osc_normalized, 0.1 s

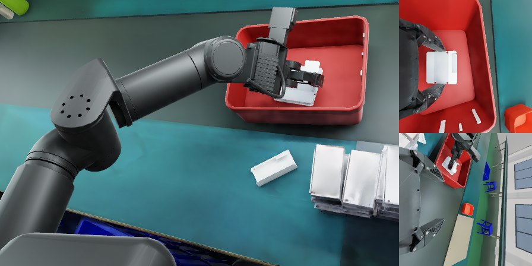R 483 -324 208, 78 23 -59, 28 -96 -1, 108. L 560 -16 19, 33 -7 -94, -20 -98 0, 99. Camera 145 -202 854, 28 44 -85, 14 -90 -41

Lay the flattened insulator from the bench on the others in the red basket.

[0.000, 0.000, 0.000, 0.000, 0.000, 0.000, -1.00, -0.004, -0.005, -0.003, -0.006, 0.007, 0.003, -1.00]
